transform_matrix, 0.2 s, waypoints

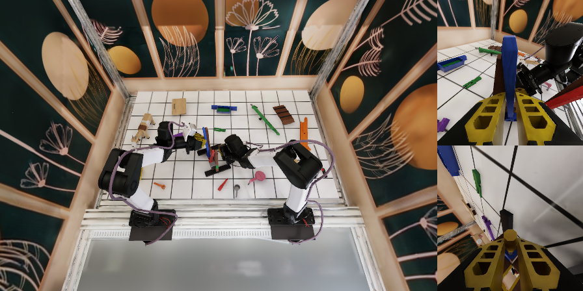R 321 -5 41, 54 48 -69, -67 -24 -70, 16. L 322 80 145, 27 -93 -25, -91 -33 25, 11. Camera -182 3 951, 51 1 -86, -1 -100 -1
right matrix: 0.506 -0.672 0.541 0.321 -0.840 -0.244 0.484 -0.005 -0.193 -0.700 -0.688 0.041; gripper: 0.016
left matrix: 0.312 -0.911 0.269 0.322 -0.166 -0.331 -0.929 0.080 0.935 0.245 -0.254 0.145; gripper: 0.011

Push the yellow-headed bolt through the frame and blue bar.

right matrix: 0.518 -0.663 0.540 0.319 -0.832 -0.245 0.497 0.005 -0.197 -0.707 -0.679 0.040; gripper: 0.000
left matrix: 0.313 -0.911 0.269 0.322 -0.165 -0.332 -0.929 0.080 0.935 0.247 -0.254 0.145; gripper: 0.000
